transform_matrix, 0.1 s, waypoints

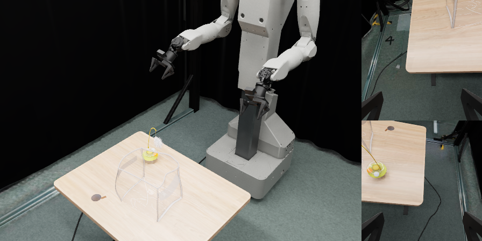R 601 -298 359, 80 -9 -60, 0 -99 16, 89. L 593 300 331, 76 11 -64, 0 -99 -17, 89. Base. Camera 1927 982 1300, -63 -53 -56, -64 77 0
right matrix: 0.605 0.003 0.796 0.601 0.127 -0.988 -0.093 -0.298 0.786 0.157 -0.598 0.359; gripper: 0.089
left matrix: 0.649 0.000 0.761 0.593 -0.131 -0.985 0.112 0.300 0.749 -0.172 -0.639 0.331; gripper: 0.089
base: 0.000 0.000 0.000

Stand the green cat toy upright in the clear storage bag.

right matrix: 0.605 0.003 0.796 0.601 0.127 -0.988 -0.093 -0.298 0.786 0.157 -0.598 0.358
base: 0.010 0.000 0.008
